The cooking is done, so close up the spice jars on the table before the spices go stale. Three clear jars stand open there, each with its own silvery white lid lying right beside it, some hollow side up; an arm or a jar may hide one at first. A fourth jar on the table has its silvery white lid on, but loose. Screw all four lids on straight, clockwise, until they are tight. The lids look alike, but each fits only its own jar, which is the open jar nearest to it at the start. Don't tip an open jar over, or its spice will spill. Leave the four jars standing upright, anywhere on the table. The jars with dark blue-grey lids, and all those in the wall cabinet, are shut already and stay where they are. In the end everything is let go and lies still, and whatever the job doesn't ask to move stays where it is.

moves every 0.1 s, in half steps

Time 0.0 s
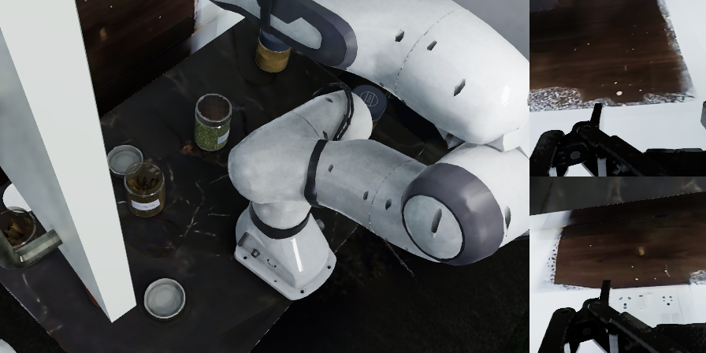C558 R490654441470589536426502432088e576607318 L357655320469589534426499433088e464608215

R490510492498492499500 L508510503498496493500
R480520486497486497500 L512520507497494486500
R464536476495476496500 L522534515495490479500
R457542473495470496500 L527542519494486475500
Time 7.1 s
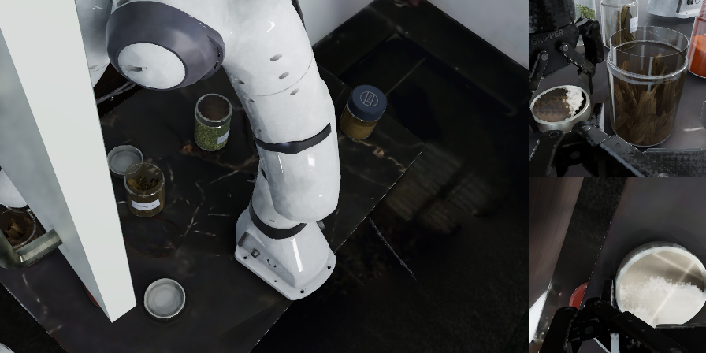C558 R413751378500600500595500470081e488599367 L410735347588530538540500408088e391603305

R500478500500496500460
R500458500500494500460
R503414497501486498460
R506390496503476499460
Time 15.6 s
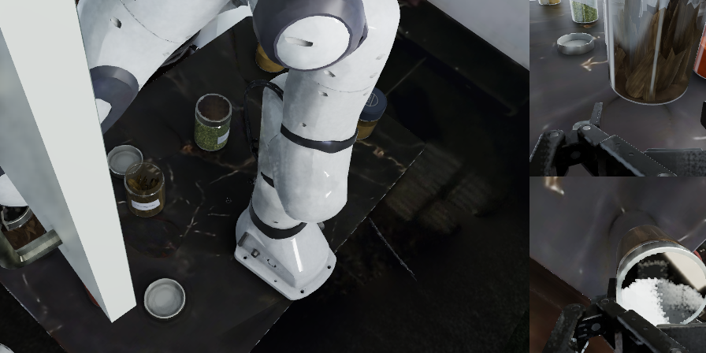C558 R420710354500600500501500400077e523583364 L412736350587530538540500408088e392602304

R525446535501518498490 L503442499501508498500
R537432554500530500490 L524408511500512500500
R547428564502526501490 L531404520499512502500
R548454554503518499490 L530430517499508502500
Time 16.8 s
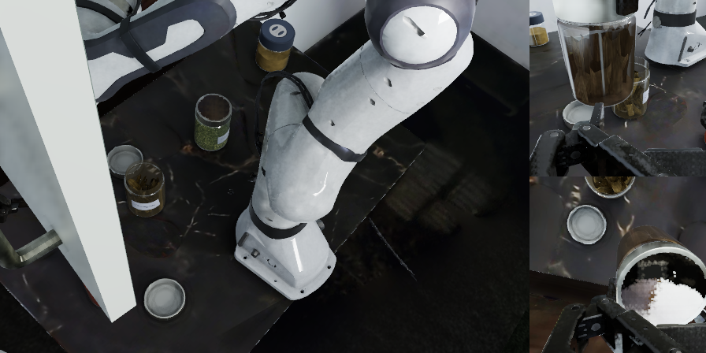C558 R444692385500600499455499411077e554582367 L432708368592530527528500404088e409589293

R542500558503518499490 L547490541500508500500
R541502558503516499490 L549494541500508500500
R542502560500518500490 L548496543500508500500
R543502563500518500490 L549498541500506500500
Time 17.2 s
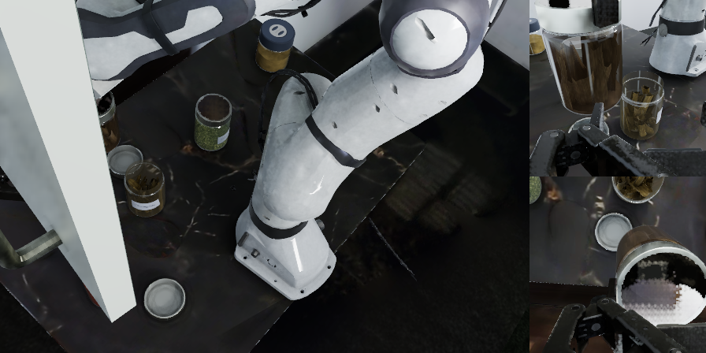C558 R452692398500600499442499419077e560584365 L442706377593530523524500403088e411590297

R544502561502516501490 L548500543500506500500
R541502558503518499490 L548502543500508500500
R542502560503518499490 L548502543500508500500
R542502560501518498490 L548500543500508500500
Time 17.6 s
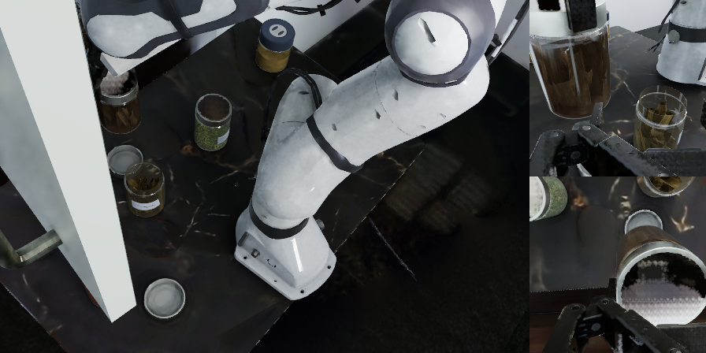C558 R461692410500600500430500428077e563585363 L452706387594530520521499402088e413593302

R542502558500518500490 L549500541502508501500
R544502559502518501490 L548502543502508501500
R544502559502518501490 L548502543500506500500
R543502556500516500490 L549504541500506500500
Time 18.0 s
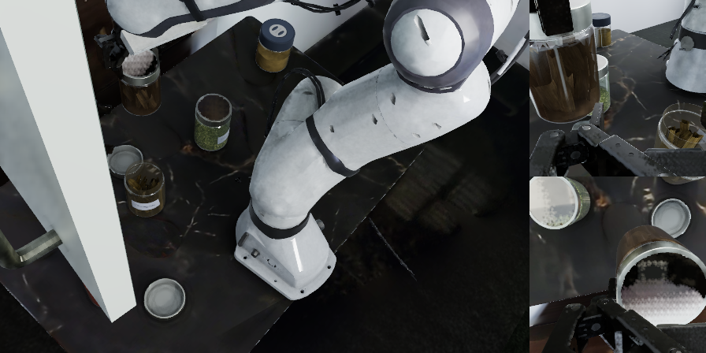C558 R470692422500600499420499440077e565585361 L462706396594530516517500401088e415596308

R543502556500516500490 L549504541500508500500
R544502559503518499490 L548506543499508502500
R544506559501518498490 L547510545500508500500
R544508559501518498490 L548512543502508501500
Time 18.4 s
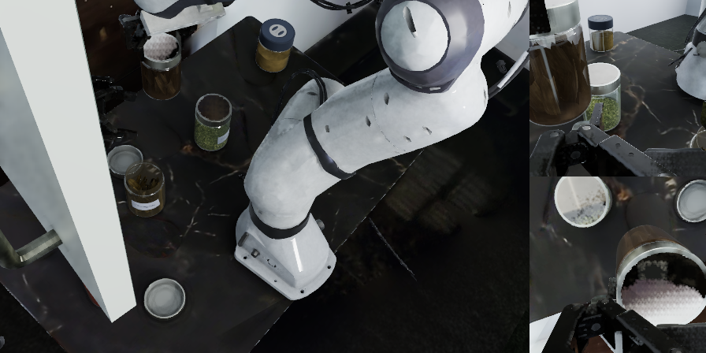C558 R479692433500600499412499453077e564585359 L472708406595530512513500401088e417601315

R544508559501518498490 L546514543500508500500
R542512558503518499490 L545520540500508500500
R541516556502518501490 L546526538502508501500
R542520558500518500490 L544530537499508502500
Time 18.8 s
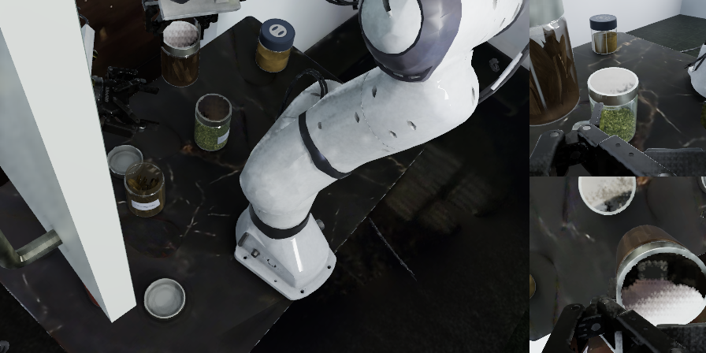C558 R488695445499600499406499467077e560584361 L481712415595529509509500400088e419609323

R541526556501518498490 L540534536499508502500
R537534554501518498490 L535538532502508501500
R536540552503518499490 L532546529502508501500
R534546547500518500490 L528548523502508501500
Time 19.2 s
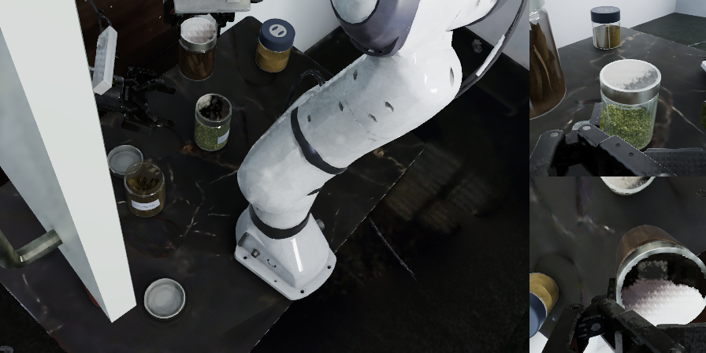C558 R496702455500600500402500482077e554583366 L488721422595530505506500400088e420618331

R528552540500518500490 L523548519500508500500
R525558537500518500490 L518550515500508500500
R519562530503518499490 L513548511502508501500
R514556520500514500490 L511540506502508501500
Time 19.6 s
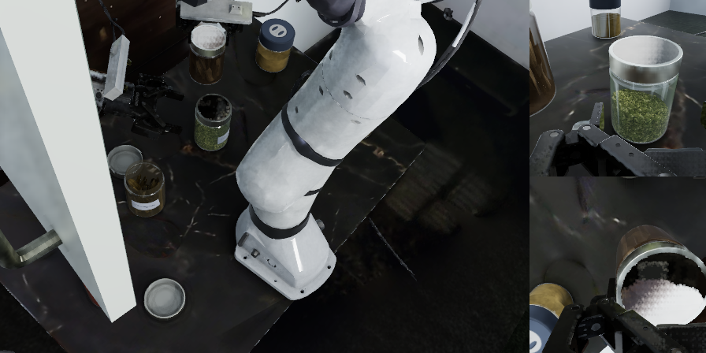C558 R501713462500600500400500496077e545582374 L492731425596530502502500400088e421628336

R506550513500512500490 L507532498500506500500
R507540511500510500490 L503526499
R504532508 L503518497501506503500
R501526503500502500490 L503512497501506503500
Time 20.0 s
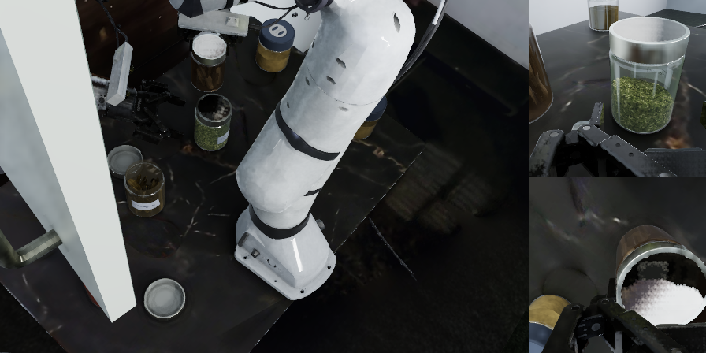C558 R501721463500600499400500503077e539582379 L492736426595530501501499400088e422633338

R501522503502502501490 L503510497
R503520503 L501512496
R502518501500502500490 L500510496
R502514501 L501506496
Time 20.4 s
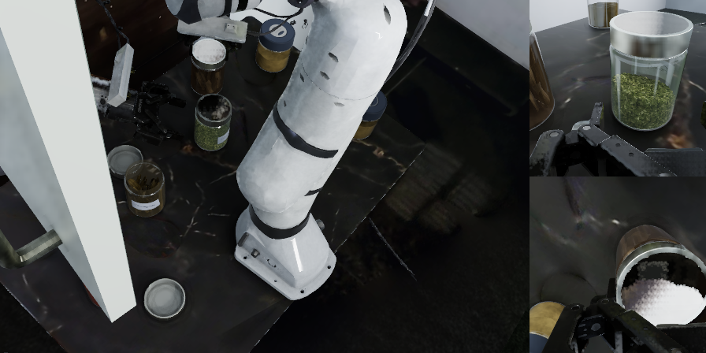C558 R502724463500600500400500506077e536583381 L492737426595530500501499400088e422634339

R501514503 L502504494
R501516503 L502506494
R501514503 L501504496
R502508501 L501502496
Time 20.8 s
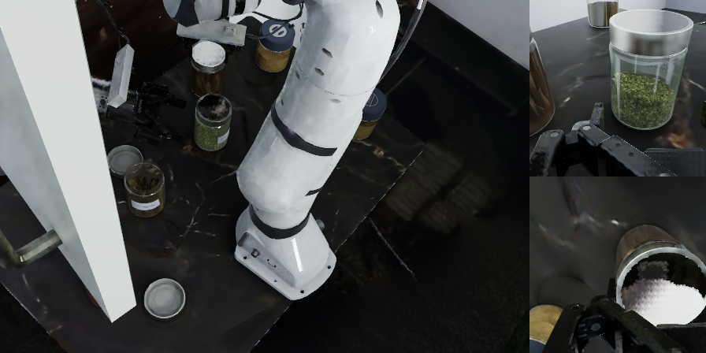C558 R501727463500600499400500506077e534583383 L492738426595530500501499400088e422635339

L501502496
L500502494
L500502494
L500502494
L502502494
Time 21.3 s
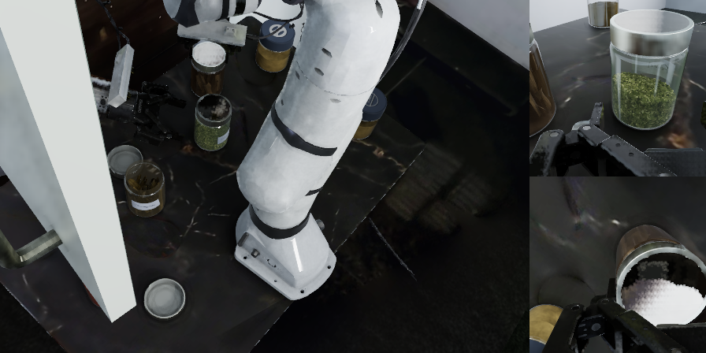C558 R502727463500600499400500506077e534583383 L492738426595530500501499400088e422635339

L502502494
hold
hold
hold
hold
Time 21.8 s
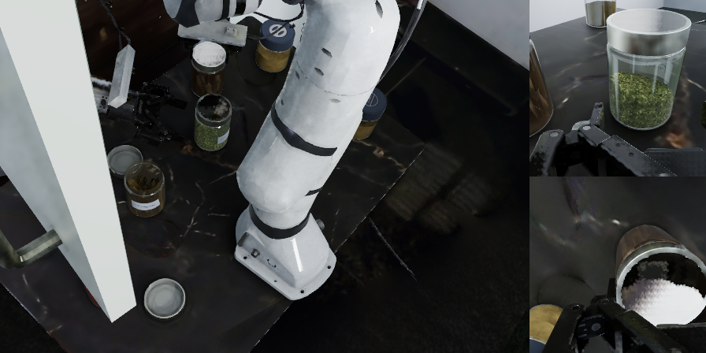C558 R502727463500600500400500505077e534583383 L492738425595530499500499400088e422635339

hold
hold
R500500500500500500514 L508502501
R500500500500500500511 L516504502
R500482500500500500511 L523506502
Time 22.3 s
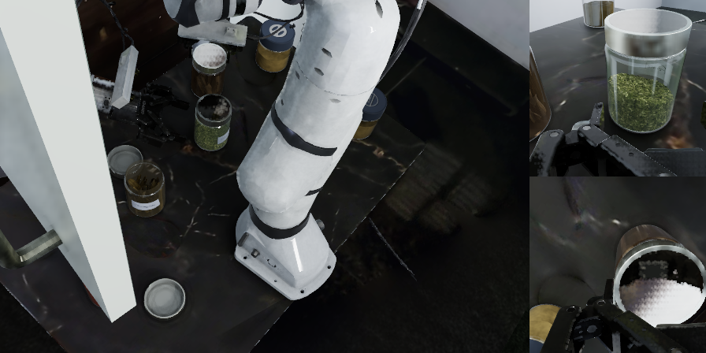C558 R502727463500600500400500505085e535583382 L495738425595530499499500400088e423635339

R500464500500500500506 L522504504
R500440494 L524504505
R503430486501496498500 L525506503
R502436484 L525508503
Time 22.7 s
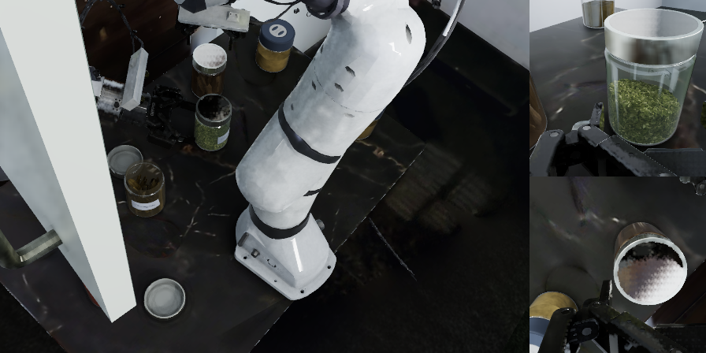C558 R501716463499600500400499504088e542582376 L499739425595530499499499400088e425636340

R504448467499496497500 L523506502
R503458452498494499500 L522504504
R502454443500492500500 L523506502
R504468437501494498500 L523508502
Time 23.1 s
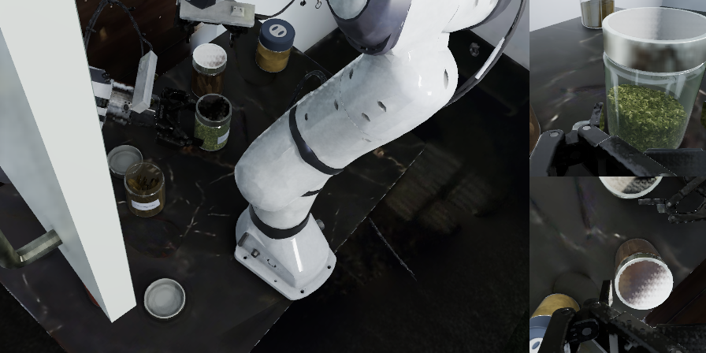C558 R501705453499600499400499498088e556583363 L504741425595530499499499400088e427638340

R504484431501496498500 L518506502
R500496430501494498500 L516504504
R503496435500494500500 L514504503
R506498444501496498500 L515504501
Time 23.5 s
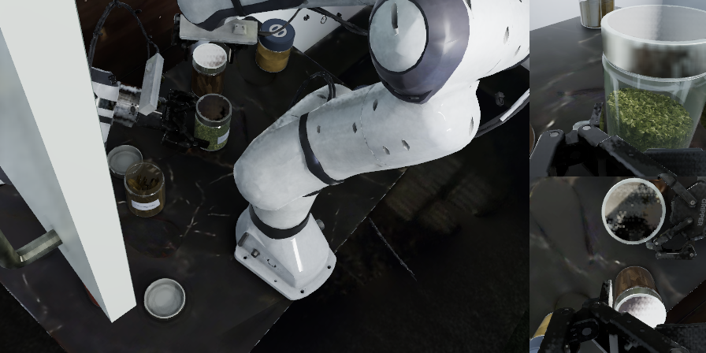C558 R501704439499600499400499494088e565587352 L507742425595530499499499400088e428639341

R505502457 L512502502
R504504465501498498500 L508500503
R503504474 L506500502
R504504478500498500500 L506502502
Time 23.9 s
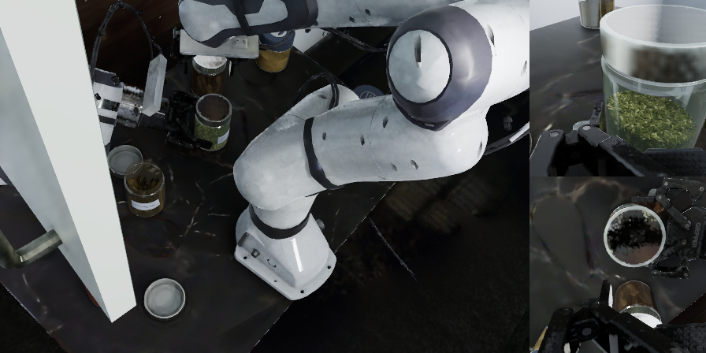C558 R501704432500600499400499492088e569589347 L509742425595530499499499400088e429640341

R504504482 L506502502
R506502485 L504500501
R504502489 L504500501
R503502491501498498500
